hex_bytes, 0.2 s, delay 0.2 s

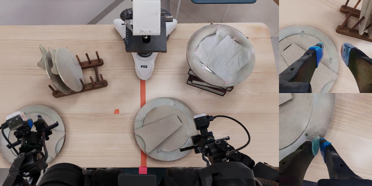R 197 967 177, -9 92 37, 97 0 24, 0. L -347 845 218, -26 58 77, 90 -15 41, 27. Camera 998, -1 94 34, 100 1 0

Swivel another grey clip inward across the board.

8187998067F88047FDFFF800800800800800800BA4
